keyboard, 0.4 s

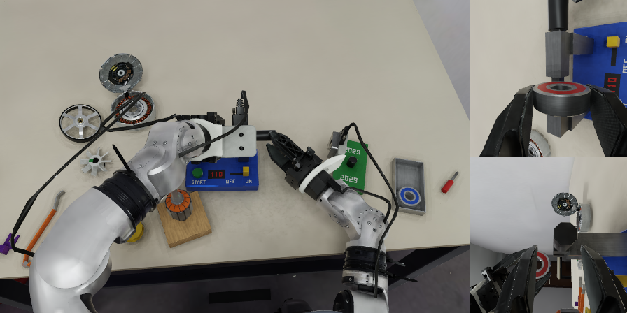R 68 579 362, -67 -1 74, -1 100 1, 38. L -24 549 355, 34 77 54, 0 57 -82, 42. Camera 687, 0 87 50, 100 0 0

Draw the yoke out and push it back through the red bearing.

R> a16 w17 x1 L> x42
